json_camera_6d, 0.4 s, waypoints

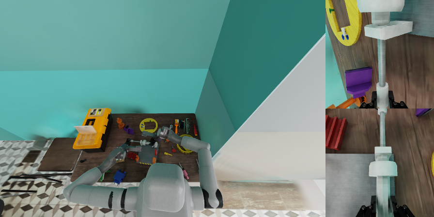R -121 333 1185, -48 51 71, 14 -76 63, 24. L -320 318 1206, 6 -11 99, -8 99 11, 18. Camera 1192, -1 -64 -77
{"right": {"position": [-0.121, 0.333, 1.185], "rotation": [-0.866, -0.402, -0.299, 0.135, -0.761, 0.634], "gripper": 0.024}, "left": {"position": [-0.320, 0.318, 1.206], "rotation": [0.994, 0.091, -0.055, -0.084, 0.990, 0.111], "gripper": 0.018}}

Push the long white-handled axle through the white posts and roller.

{"right": {"position": [-0.121, 0.333, 1.185], "rotation": [-0.864, -0.399, -0.309, 0.125, -0.762, 0.635], "gripper": 0.000}, "left": {"position": [-0.309, 0.318, 1.205], "rotation": [0.995, 0.089, -0.049, -0.083, 0.990, 0.111], "gripper": 0.000}}
